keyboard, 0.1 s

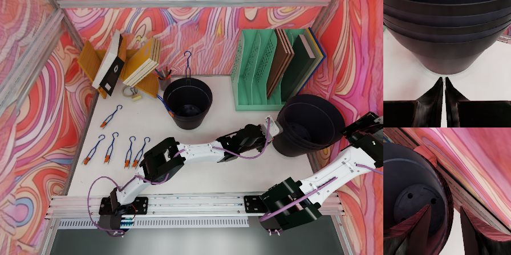R 563 570 316, 55 48 68, 70 19 -69, 36. L 333 700 353, 91 18 36, 37 0 -93, 3. Camera 849, -1 86 50, 100 1 0

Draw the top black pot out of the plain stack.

R> f3 w2 x1 L> d4 w1 x1
